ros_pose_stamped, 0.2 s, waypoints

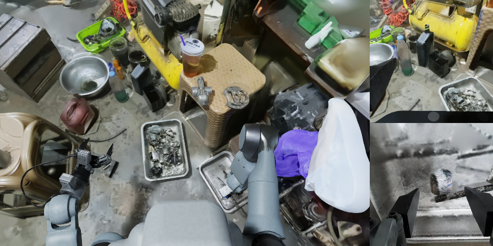R 304 -289 58, 8 -16 -98, 88 48 0, 52. L 421 331 521, 93 -25 -27, -26 -97 0, 101. Camera 35 6 1474, 43 -2 -90, -3 -100 1
right_pose: {position: {x: 0.3035, y: -0.2886, z: 0.0584}, orientation: {x: 0.509, y: 0.856, z: -0.046, w: 0.077}}
right_gripper: {position: 0.0517}
left_pose: {position: {x: 0.4206, y: 0.3312, z: 0.5214}, orientation: {x: 0.789, y: -0.105, z: 0.600, w: 0.078}}
left_gripper: {position: 0.1014}

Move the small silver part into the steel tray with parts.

right_pose: {position: {x: 0.3058, y: -0.2891, z: 0.0446}, orientation: {x: 0.515, y: 0.853, z: -0.044, w: 0.076}}
right_gripper: {position: 0.0518}
